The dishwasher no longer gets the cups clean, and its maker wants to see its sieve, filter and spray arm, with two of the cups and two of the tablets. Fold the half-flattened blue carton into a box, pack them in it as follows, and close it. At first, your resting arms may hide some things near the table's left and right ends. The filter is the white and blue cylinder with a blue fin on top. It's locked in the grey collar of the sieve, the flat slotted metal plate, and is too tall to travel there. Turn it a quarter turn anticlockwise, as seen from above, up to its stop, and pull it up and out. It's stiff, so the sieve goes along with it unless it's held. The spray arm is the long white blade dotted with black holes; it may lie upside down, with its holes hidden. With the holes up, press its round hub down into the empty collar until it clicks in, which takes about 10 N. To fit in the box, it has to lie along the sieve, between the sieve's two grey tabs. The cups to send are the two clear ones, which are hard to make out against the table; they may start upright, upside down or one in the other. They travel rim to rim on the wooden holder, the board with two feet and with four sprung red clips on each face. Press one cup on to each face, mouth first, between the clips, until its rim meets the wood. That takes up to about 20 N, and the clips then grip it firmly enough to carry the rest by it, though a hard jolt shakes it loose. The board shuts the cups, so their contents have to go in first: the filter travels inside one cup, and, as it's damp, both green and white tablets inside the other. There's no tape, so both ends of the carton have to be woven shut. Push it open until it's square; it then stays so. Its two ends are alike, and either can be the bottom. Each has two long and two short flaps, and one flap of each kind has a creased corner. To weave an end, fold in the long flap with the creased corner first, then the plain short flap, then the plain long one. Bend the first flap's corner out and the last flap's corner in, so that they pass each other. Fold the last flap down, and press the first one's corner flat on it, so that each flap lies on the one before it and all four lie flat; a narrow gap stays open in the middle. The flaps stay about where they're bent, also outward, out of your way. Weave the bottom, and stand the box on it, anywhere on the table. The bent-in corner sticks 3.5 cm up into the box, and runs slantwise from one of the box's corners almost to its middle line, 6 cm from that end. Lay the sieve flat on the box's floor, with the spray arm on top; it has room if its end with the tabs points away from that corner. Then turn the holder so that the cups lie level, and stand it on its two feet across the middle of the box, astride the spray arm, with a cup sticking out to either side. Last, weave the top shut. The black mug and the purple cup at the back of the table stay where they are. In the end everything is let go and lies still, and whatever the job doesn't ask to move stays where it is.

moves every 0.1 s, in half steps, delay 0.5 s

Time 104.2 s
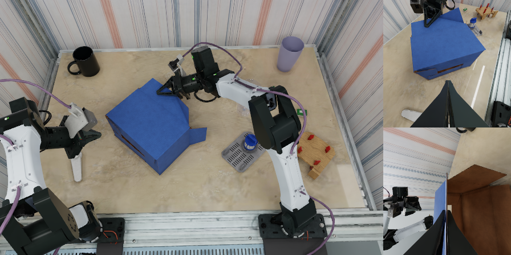C561 R467700393406533489529591531005 L433687348567563539550501414000

R483430453533504467496
R489430453529498469496
R497434452527494471496
R506438457524490474496
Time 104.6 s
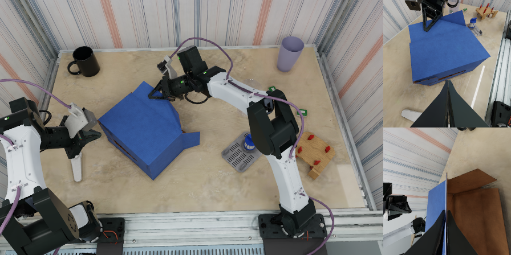C561 R461698387413548495542580544005 L433687348567563539550501414000

R510444461522486474496
R512448463526482473496
R510460463527480473496
R508486461529478471496
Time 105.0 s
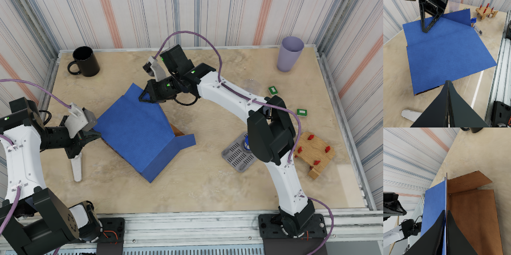C561 R455691381420560501550566557005 L433687348567563539550501414000

R508498457533476469496
R508498457535474470496
R510490459537474472496
R517488466536470478496
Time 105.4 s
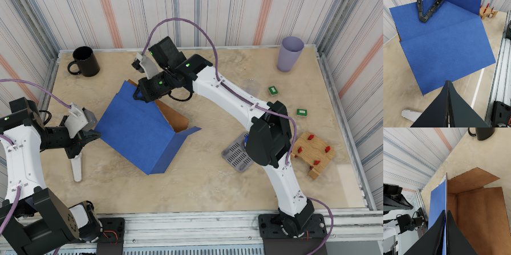C561 R454681376425566505549551571005 L433687348567563539550501414000

R521486472534466483496
R534484479531460489496
R542478480529456493496
R556478474522450494496
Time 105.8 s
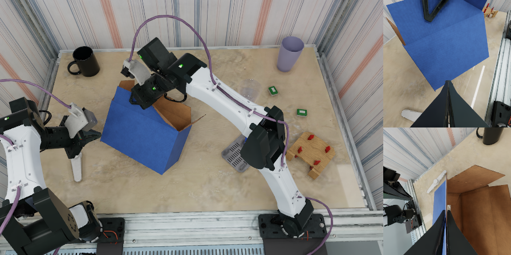C561 R452680370433574507543532584005 L433687348567563539550501414000

R565484467512444495496
R570488473508450495496
R570494475507458493496
R555494468514472495496
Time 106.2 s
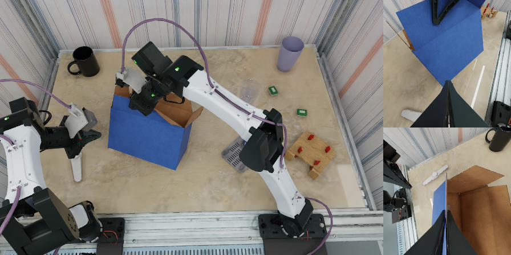C561 R453681366436576506528516595005 L433687348567563539550501414000

R540492458520482496496
R529492445522492498496
R519494444524498498496
R516500440520502496496
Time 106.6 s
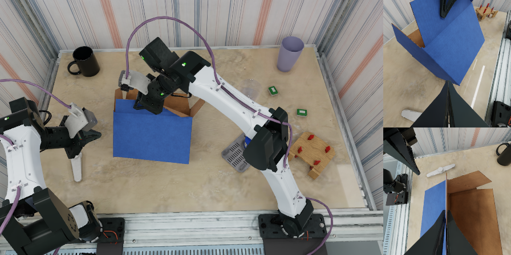C561 R458679366434575498504506600005 L433687348567563539550501414000

R517504446514504495496
R518504454512508495496
R518506458510510495496
R518506456510512495496
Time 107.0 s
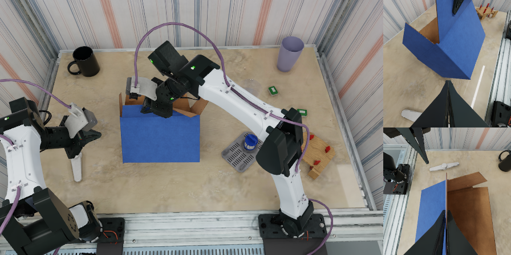C561 R462679357434575500495495600005 L433687348567563539550501414000

R520506456510512497496
R520506456512514497496
R520506458512514499496
R518504458514514499496
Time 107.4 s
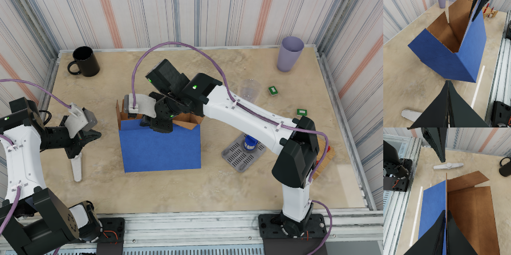C561 R462681348435576505493487599005 L433687348567563539550501414000

R516502460514514501496
R516500460514516503496
R516498460514516503496
R516498460515518505496
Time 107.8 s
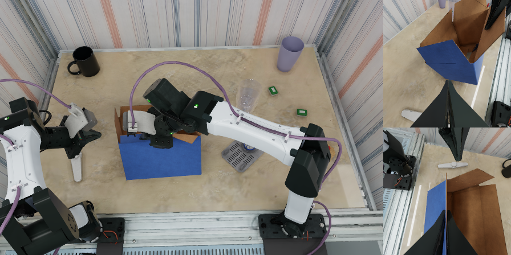C561 R462684339436576508492483598005 L433687348567563539550501414000

R516494462515518505496
R516494460515518507496
R514492458515516509496
R514490460513516511496
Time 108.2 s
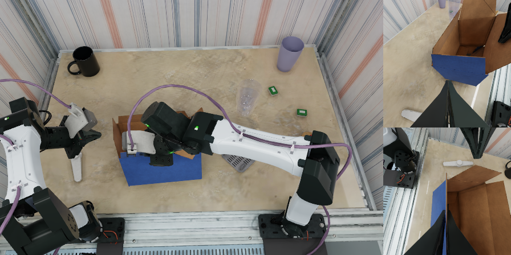C561 R463688330437577512491477597005 L433687348567563539550501414000

R513488467509514509496
R512488475505512510496
R512490483503512508496
R514490483501510506496
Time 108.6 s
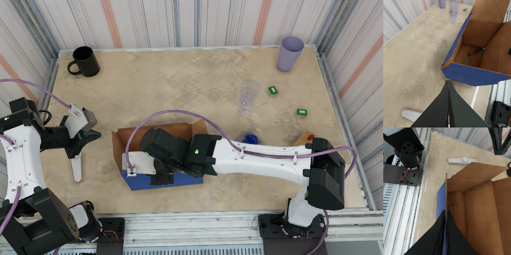C561 R464694321438577518491471595005 L433687348567563539550501414000

R512490483498510504496
R514492481496508502496
R514492481496506502496
R516494480496506500496
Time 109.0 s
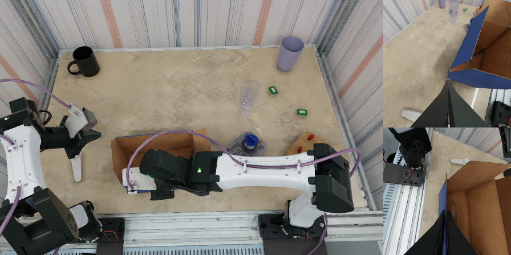C561 R464695315437574523493466594004 L433687348567563539550501414000

R518496480496506500496
R518496482496506500496
R519494488496506500496
R519494492496506500496
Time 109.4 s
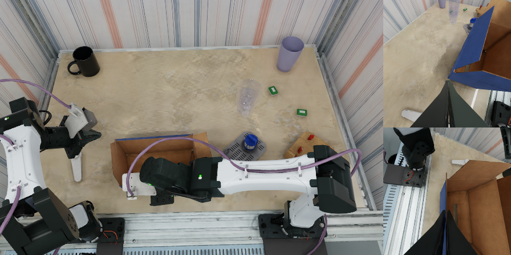C561 R464695312437574524494465594004 L433687348567563539550501414000

R518494496496506500496
R518494496
R518494494
R518494496
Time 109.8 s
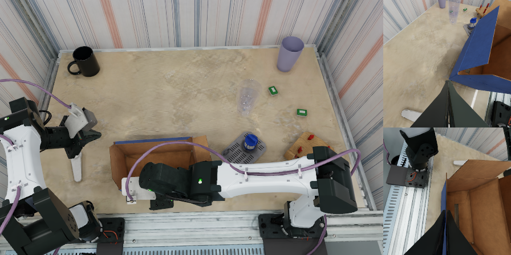C561 R464695310436574523495466594004 L433687348567563539550501414000

R514494499
R510494503
R504494504
R502494504
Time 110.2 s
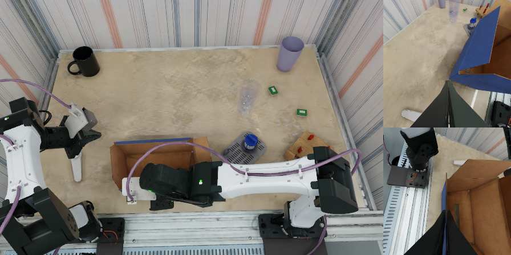C561 R464695310436573523496466594004 L433687348567563539550501414000

R500496504
R500496504
R498496504
R498496502
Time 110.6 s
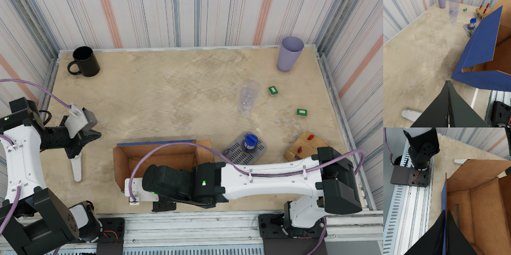C561 R466695309437574523497468595004 L433687348567563539550501414000

R498496502
R498496502
R498496502
R498496500
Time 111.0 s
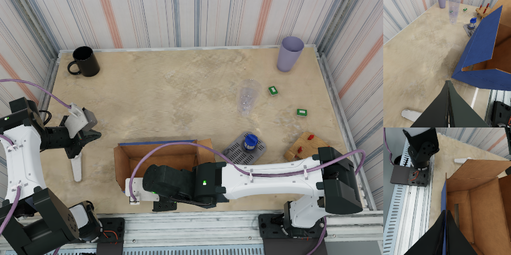C561 R466695309437574524497468595004 L433687348567563539550501414000

R498496500
R498496500
R497496506500498500496
R495496513498496500496
R496496519
R494494521494496501496
R494496519494496501496
R494496517494496501496
R491496513494496501496
R491494513496496500496
R489496513
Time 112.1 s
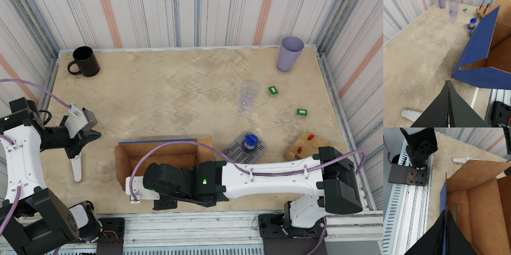C561 R466695311437574524497467594004 L433687348567563539550501414000

R489496507496496502496
R488496501496496502496
R488496499494496503496
R488496499494496503496
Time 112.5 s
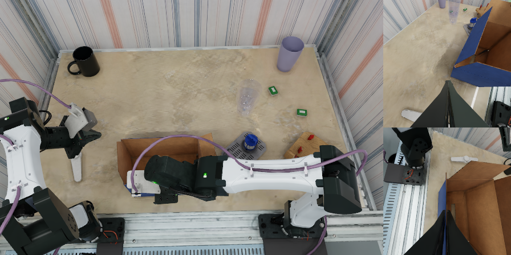C561 R467695315438575524498468595004 L433687348567563539550501414000

R488496499496496502496
R488496499
R488498497
R490502499
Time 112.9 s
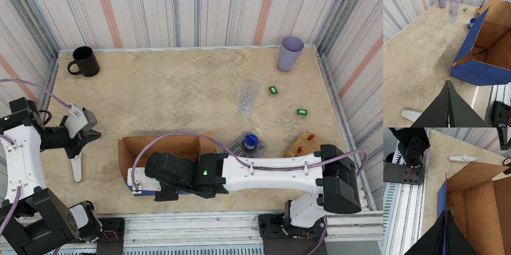C561 R467695316438575524498467595004 L433687348567563539550501414000

R494506499
R496508500
R498506500
R498506500
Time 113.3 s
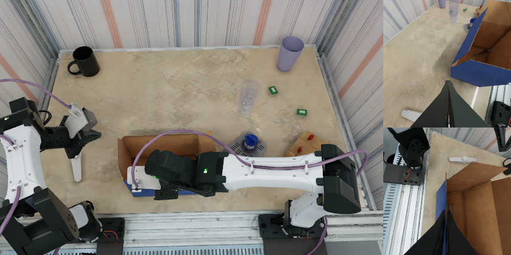C561 R466693316437574523497468595004 L433687348567563539550501414000

R498504500
R498504500
R498504500
hold
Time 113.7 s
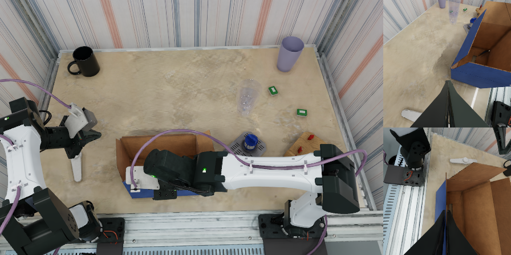C561 R466693316437574522496469595004 L433687348567563539550501414000

hold
hold
hold
L520466494500508502534
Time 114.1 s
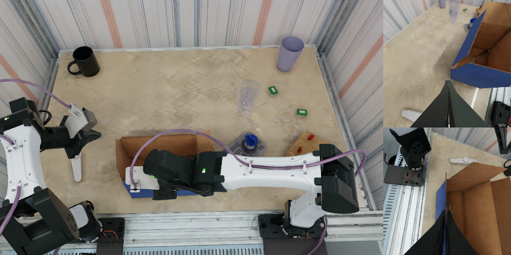C561 R466694316437574522496469595004 L433687348567563539550501414000

L539432486500516504534
L553396491511524509521
L560378494517526512500
L568404493521526510500
L574430493521526510500
L560460492517520506500
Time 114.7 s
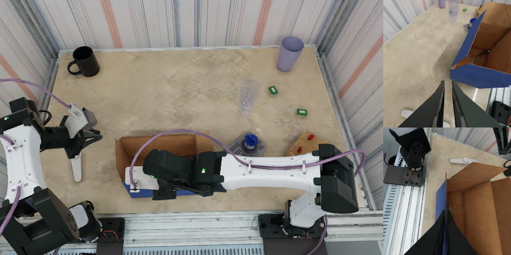C561 R465694316437574522496469595004 L434684348567564538548502412033

L561470504525518508500
L568474515535520507500
L560478518535516505500
L561496526536514502500
